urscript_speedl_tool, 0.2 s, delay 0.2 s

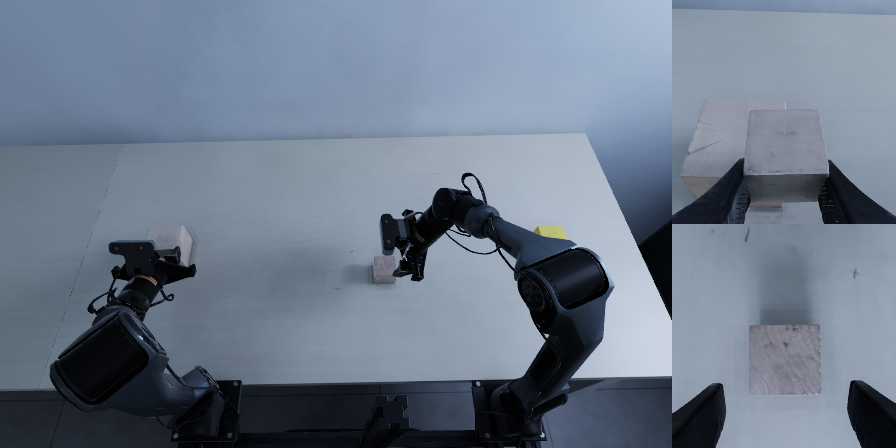R 123 827 421, -37 93 -2, -2 2 100, 72. L -382 785 416, -1 51 86, 100 -1 2, 39. Camera 911, -1 85 53, 100 2 0

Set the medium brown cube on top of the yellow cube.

speedl(in_tool([0.004, -0.003, 0.047, 0.00, 0.00, -0.01]), a=5) # right
rq_move(70) # right
speedl(in_tool([0.037, -0.063, 0.069, 0.00, 0.00, 0.00]), a=5) # left
rq_move(192) # left
